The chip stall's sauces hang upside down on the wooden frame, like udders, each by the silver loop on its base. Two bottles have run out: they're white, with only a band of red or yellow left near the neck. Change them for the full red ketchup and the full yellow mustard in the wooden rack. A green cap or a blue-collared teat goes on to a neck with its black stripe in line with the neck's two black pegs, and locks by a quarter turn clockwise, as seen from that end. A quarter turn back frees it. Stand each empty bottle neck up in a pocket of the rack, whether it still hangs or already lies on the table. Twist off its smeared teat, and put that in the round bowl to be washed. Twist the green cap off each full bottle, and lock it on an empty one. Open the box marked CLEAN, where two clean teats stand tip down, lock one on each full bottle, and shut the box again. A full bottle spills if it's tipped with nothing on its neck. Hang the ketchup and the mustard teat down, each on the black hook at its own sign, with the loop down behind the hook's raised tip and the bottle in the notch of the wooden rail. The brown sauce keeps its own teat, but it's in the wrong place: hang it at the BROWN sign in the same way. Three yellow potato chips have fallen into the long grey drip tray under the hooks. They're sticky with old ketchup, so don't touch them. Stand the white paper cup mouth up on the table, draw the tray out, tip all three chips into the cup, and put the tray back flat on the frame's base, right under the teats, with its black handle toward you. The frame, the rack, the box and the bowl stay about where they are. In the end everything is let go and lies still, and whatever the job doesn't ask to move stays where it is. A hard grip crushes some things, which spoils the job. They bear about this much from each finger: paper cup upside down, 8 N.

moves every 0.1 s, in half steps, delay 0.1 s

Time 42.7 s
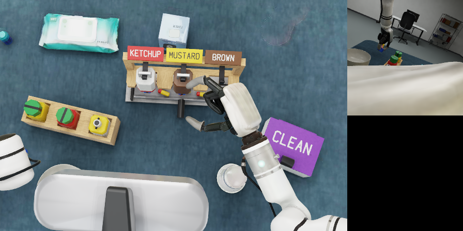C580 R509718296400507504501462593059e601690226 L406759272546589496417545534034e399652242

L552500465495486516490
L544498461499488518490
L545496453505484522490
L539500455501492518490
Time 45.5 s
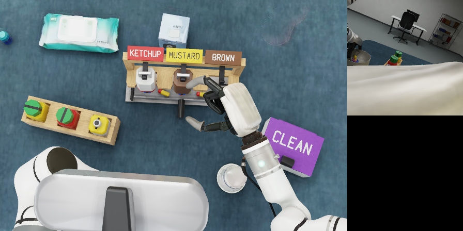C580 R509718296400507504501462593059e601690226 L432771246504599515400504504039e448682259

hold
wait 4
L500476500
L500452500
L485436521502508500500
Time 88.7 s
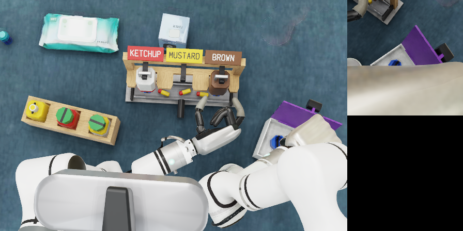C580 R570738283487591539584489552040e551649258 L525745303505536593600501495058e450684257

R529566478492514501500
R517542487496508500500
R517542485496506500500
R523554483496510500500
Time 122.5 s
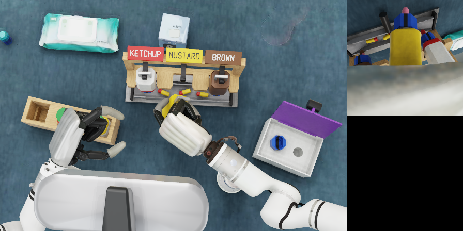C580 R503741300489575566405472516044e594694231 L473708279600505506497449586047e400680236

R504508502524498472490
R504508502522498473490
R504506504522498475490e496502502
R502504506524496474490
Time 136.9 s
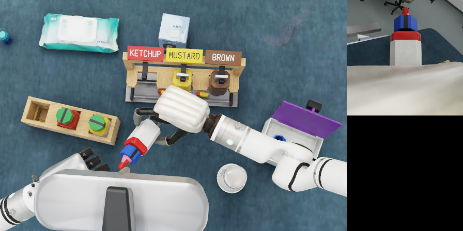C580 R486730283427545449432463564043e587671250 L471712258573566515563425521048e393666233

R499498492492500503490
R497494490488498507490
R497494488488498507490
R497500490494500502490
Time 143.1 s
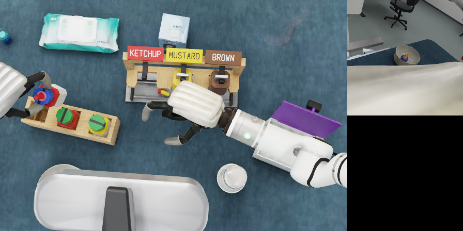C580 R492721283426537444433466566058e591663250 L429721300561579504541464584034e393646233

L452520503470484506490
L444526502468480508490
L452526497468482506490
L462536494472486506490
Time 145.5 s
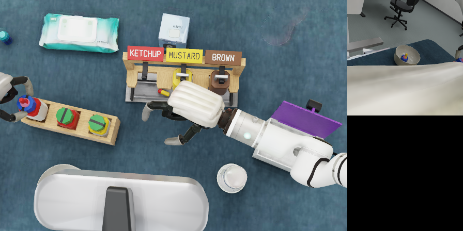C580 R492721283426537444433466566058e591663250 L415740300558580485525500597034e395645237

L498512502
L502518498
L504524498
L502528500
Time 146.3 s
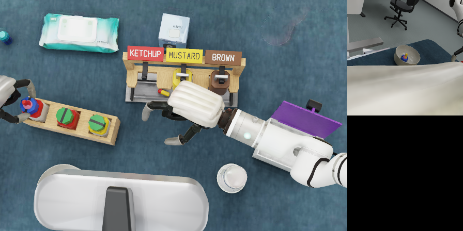C580 R492721283426537444433466566058e591663250 L414747300558580486524499597034e395653237

L502516500502500500490
L502516498
L502516500
L504516500502500500490
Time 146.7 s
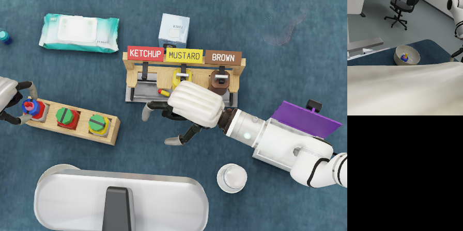C580 R492721283426537444433466566058e591663250 L414751300558581487524498597034e395657237

L504512500
L502506500
hold
hold
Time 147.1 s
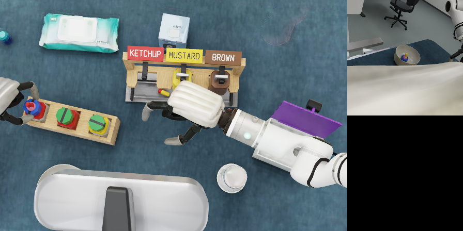C580 R492721283426537444433466566058e591663250 L414753300558581488524497597034e395659237

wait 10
L502502498500492500490
L500502498500486500490
L500502498498474498490
L500504500498464500490
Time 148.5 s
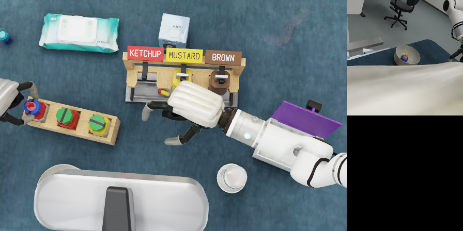C580 R492721283426537444433466566058e591663250 L414753300558581493517496599034e394657236

L498502500498460498490
L498504498498460496490
L498504496498460496490
L498504496498458498490
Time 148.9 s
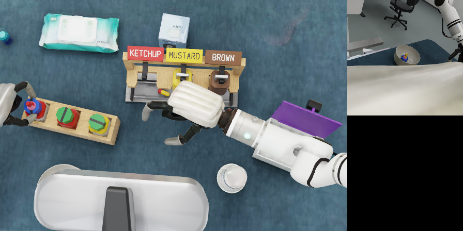C580 R492721283426537444433466566058e591663250 L414752301558581509490496599034e392655233

L498504498498458498490
L500502500498460496490
L500502500500462498490
L500502498500460498490
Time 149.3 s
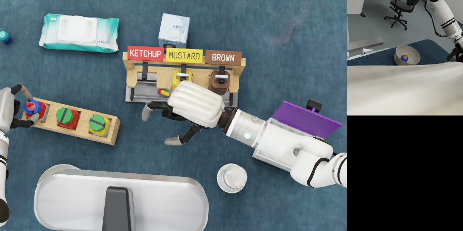C580 R492721283426537444433466566058e591663250 L414753300554581524463497593034e394658235

L500502498500460498490
L500502500500462500490
L500502500498462500490
L500502498498462498490
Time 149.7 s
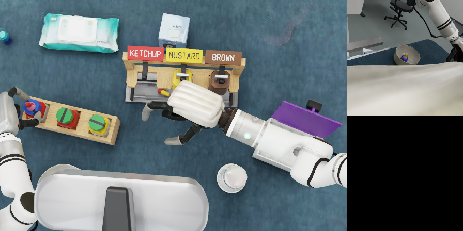C580 R492721283426537444433466566058e591663250 L414753300545581539438497579034e398666240

L500502498500462500490
L500502500500462500490
L500502500500462500490
L500502498498462500490
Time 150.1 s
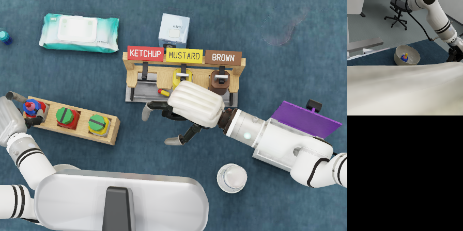C580 R492721283426537444433466566058e591663250 L414753300533580550419497559034e406673245

L502502498498462500490
L502502498500462500490
L502490498500472500490
L502476498498484500490
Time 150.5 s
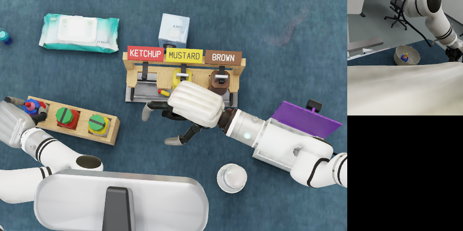C580 R492721283426537444433466566058e591663250 L414752300519580556406497535034e414679250

L500458502500494500490
L500448502
L498466502
L498488504
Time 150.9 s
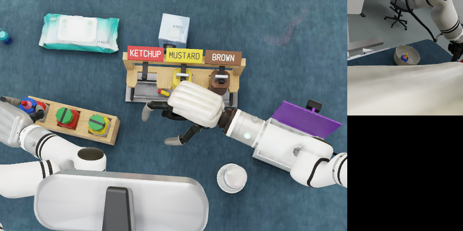C580 R492721283426537444433466566059e591663250 L414745300516581557405498530034e414676251

hold
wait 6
L488500493498504494490
L475502484497508488490
L450502471495512482490
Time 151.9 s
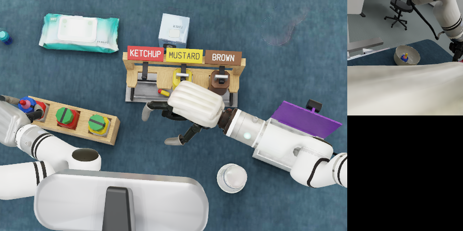C580 R492721283426537444433466566059e591663250 L413745299520581556406501533034e410673249

L440504466492516476490
L450500475495510484490
L456500471493510482490
L452502463490516473490
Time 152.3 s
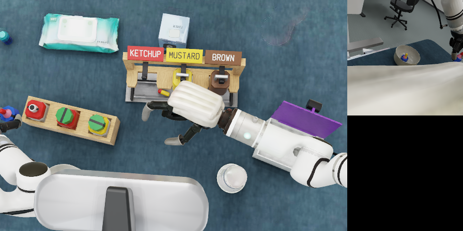C580 R492721283426537444433466566059e591663250 L404745294537579549410516542034e395662236

L454498473495508484490
L488496469489502485490
L509494459479504477490
L521486457473492484490
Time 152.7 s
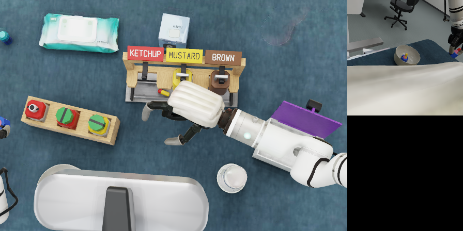C580 R492721283426537444433466566059e591663250 L399745287551577539417532545034e389649225

L548482465473484490490
L549486481482492493490
L545490479484490499490
L554492475480484503490
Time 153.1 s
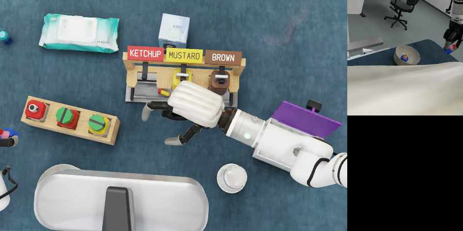C580 R492721283426537444433466566059e591663250 L406742280553579530416544532034e392640230

L565494476480488501490
L558504468485488509490
L556514460489486517490
L557520456487492517490
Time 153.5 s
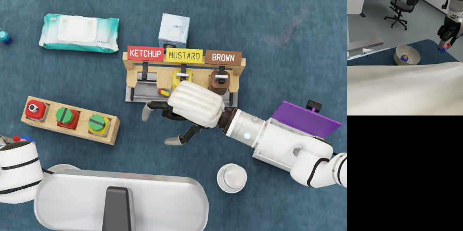C580 R492721283426537444433466566059e591663250 L418741275546584528411543517034e401644243

L545528453492494525490
L537538450498494530490
L526530460497500522490
L520532463500502524490
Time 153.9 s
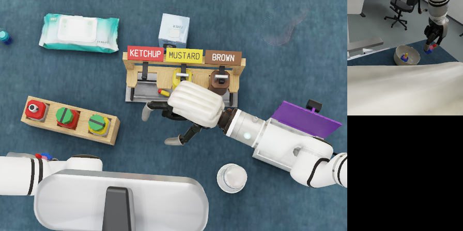C580 R492721283426537444433466566059e591663250 L426746267531591528405529510034e416655256

L517542457506500534490
L518532465499504520490
L514534469499502518490e583534509
L510546469506498526490e606548501
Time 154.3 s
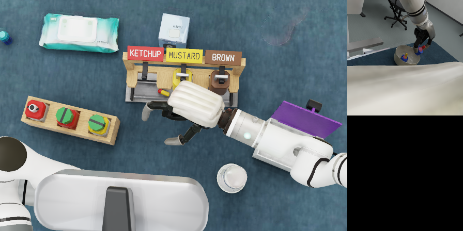C580 R492721283426537444433466566059e591663250 L430754260513594531401511510034e434671261

L518542467499502520490
L507536482499502510490
L501538492
L502538494500500502490e532516492
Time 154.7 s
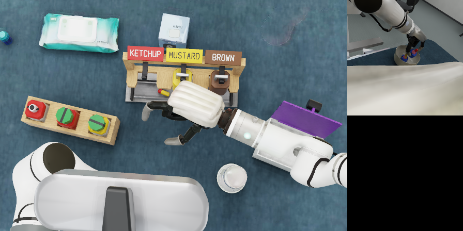C580 R492721283426537444433466566059e591663250 L432762256503595532400500510034e448678260

L502530494e532510494
L502516496
L502518496
L500518498
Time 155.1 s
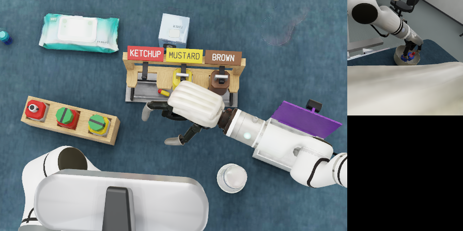C580 R492721283426537444433466566059e591663250 L432767255502595532400499510034e452680259

L500518498
L500516496
L500516498e514506495
L500516496e514508495
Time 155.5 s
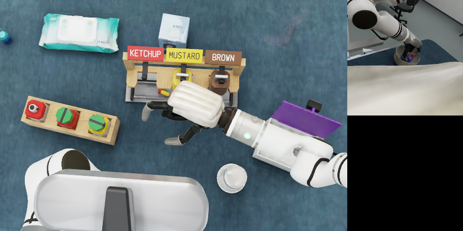C580 R492721283426537444433466566059e591663250 L432770255502595533400499510034e453682258

L500512496
L500506496500500502516
L500502498500500502516
L500500498500502500513
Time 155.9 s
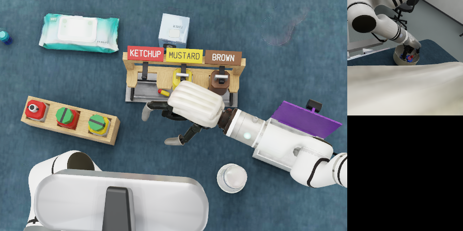C580 R492721283426537444433466566059e591663250 L432772255502594533400498509036e454683257

L498500498500502500505
hold
hold
hold
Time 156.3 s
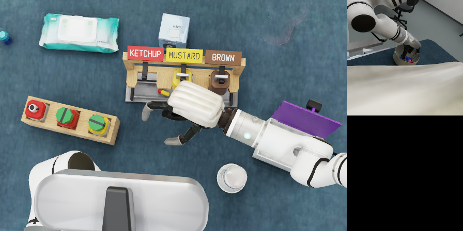C580 R492721283426537444433466566059e591663250 L432772255502595533401498510039e454682258

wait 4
L502478498
L502456498
L499430518498508502500
L500416532496516502500
L503430554494526502500
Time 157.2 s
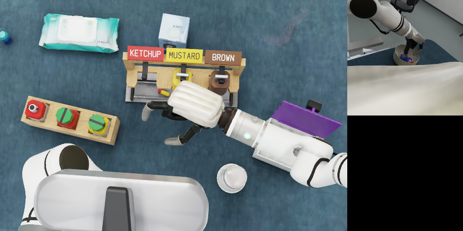C580 R492721283426537444433466566059e591663250 L432762256503595531401498515039e453676260

L504452564492534503500
L504462570496536500500
L504464568496536500500
L503476544498522500500e502458504
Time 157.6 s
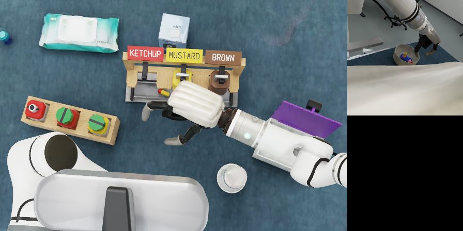C580 R492721283426537444433466566059e591663250 L433752268508597523408499538039e451664263

L499478544500522500505e494460504
L497474554494532500505
L492472571498536500506
L490476569500536498505
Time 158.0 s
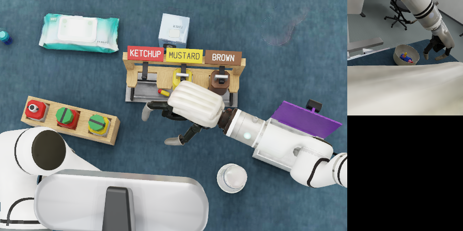C580 R492721283426537444433466566059e591663250 L432747279512598518418500557040e447655264

L484482565500538496506
L480486565500538496505
L478490560500536496506
L479492553502536494505
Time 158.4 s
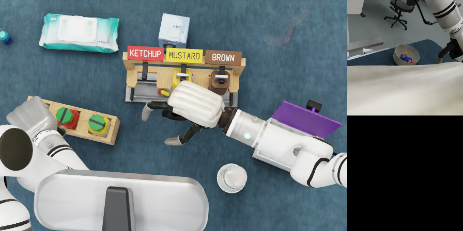C580 R492721283426537444433466566059e591663250 L429744292519597513437502578044e438645263

L485496541502538494505
L490498533502538494505
L497498520502538494506
L499498512502538496505
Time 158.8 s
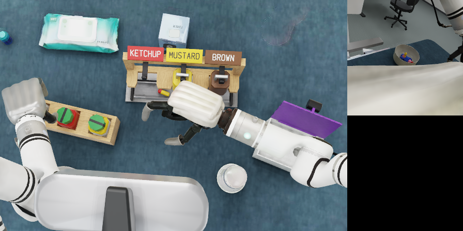C580 R492721283426537444433466566059e591663250 L427743300526596507461504592046e426640259

L506502500502538494500
L510502495504536494500e442500470
L511502487504536494500
L515500485504536494500
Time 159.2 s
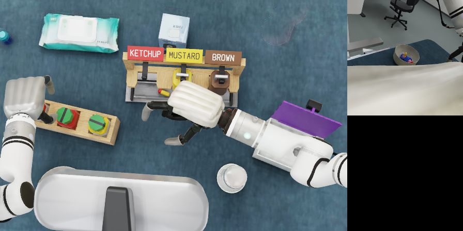C580 R492721283426537444433466566059e591663250 L429744300532595501488503599047e415639253

L517502483504538494500
L517502481504538494500
L511516483502530496500
L507526490502522498500
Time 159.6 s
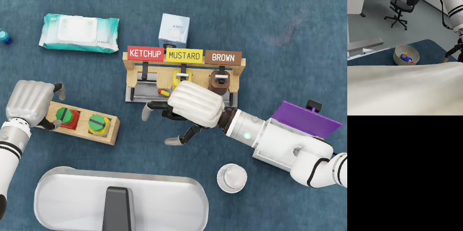C580 R492721283426537444433466566059e591663250 L433745297537593494514501599047e407640248

L507528490502518498500
L505518492500510498500
L502514498
L500514502
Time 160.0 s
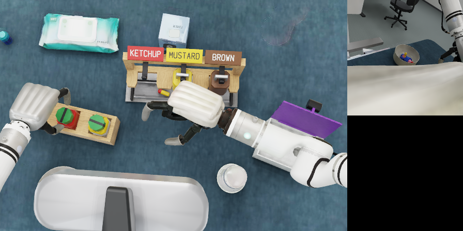C580 R492721283426537444433466566059e591663250 L434749295537592491523500597047e405645247

L500516500
L502514502
L502514502
L502512502
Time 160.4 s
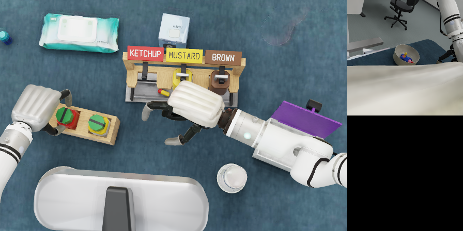C580 R492721283426537444433466566059e591663250 L434752295537592491524500597047e405648248

L500508502
L500502504502500500460
L500500504502500500460
L500500502500500500470
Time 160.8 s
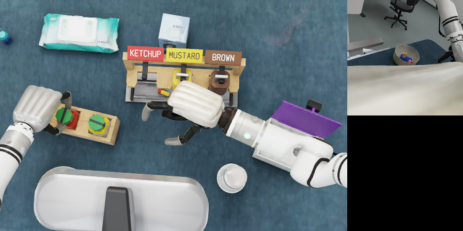C580 R492721283426537444433466566059e591663250 L434754295537592491524500597034e405649248

L502498502500500500470
L502498502500500500470
hold
hold
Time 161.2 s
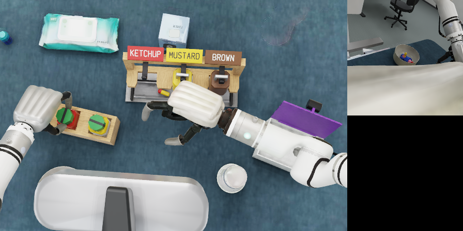C580 R492721283426537444433466566059e591663250 L434754295537592491524500597034e405650248

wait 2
L500500502500492500490
L500500502500484500490
L502500500500474500490
L502500500502466498490
L502500500502460496490
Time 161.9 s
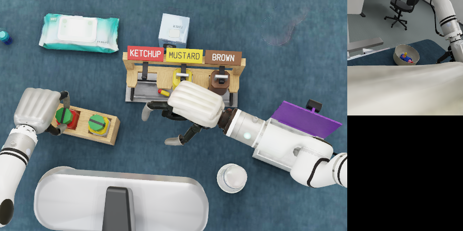C580 R492721283426537444433466566059e591663250 L434754295537593496510500600034e406651249

L502502500500460498490
L502500500500462500490
L502500500500462500490
L502500500500462498490
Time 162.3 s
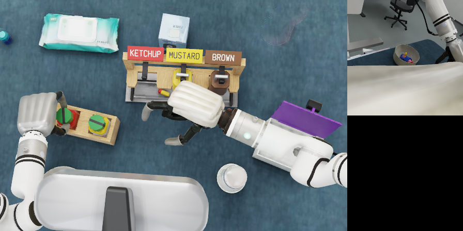C580 R492721283426537444433466566059e591663250 L434754295537592507482500598034e410657252

L502502500500462498490
L502500500500462500490
L502500500500462500490
L500500502500462500490
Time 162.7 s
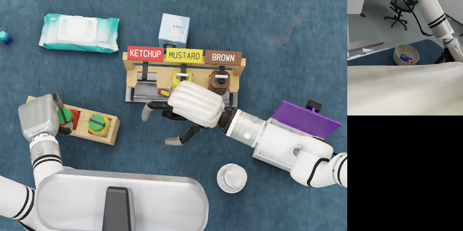C580 R492721283426537444433466566059e591663250 L434754295535592517455500589034e416663256

L500500500500462500490
L502500500500462500490
L502500500500462500490
L502502498500462500490
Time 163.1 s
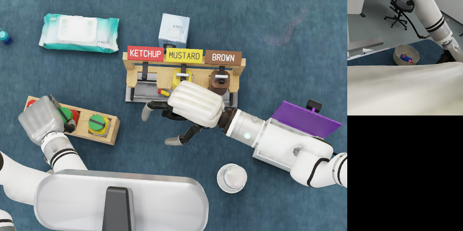C580 R492721283426537444433466566059e591663250 L434753295529592526432500573034e423669258

L502502498500464500490
L502502498498464500490
L502502498498462500490
L504502496500462500490
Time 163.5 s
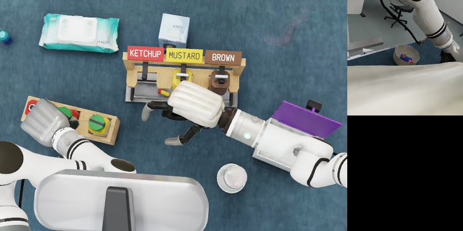C580 R492721283426537444433466566059e591663250 L434753296520592533415500552034e430673259

L504502496500462500490
L502490498498474500490
L502476496498486500490e521472513
L500460498500492500490e511456513
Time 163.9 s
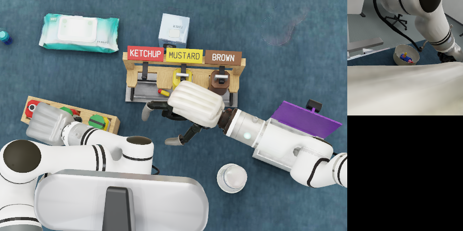C580 R492721283426537444433466566059e591663250 L434752295513592536405500532034e437674260

L498452500
L498470500
L498490500
hold
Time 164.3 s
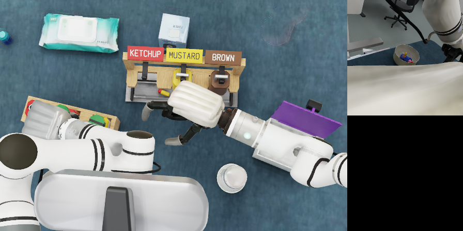C580 R492721283426537444433466566059e591663250 L434745295512592537405500530034e437668262

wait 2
L480502505500498502490
L463504510500496502490
L447504513502492500490
L447504513502492500490e476480498
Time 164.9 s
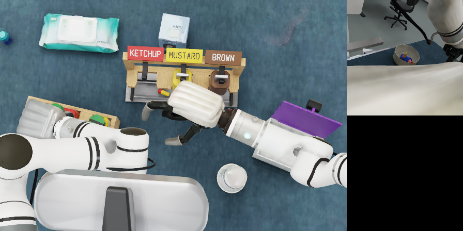C580 R492721283426537444433466566059e591663250 L430746296511592537404500528034e435667262

L451506511502492500490e482480499
L462504508
L470504506500496500490
L476502506
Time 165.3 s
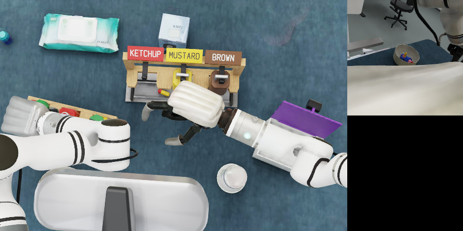C580 R492721283426537444433466566059e591663250 L421746298510592538403500524034e431664261

L480502505502496502490
L480502505
L482504505
L484504503500498500490
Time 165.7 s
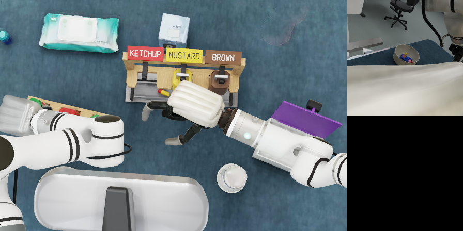C580 R492721283426537444433466566059e591663250 L418747299508592539402500522034e429664261

L482500505
L484502503
L490500503
L496500500
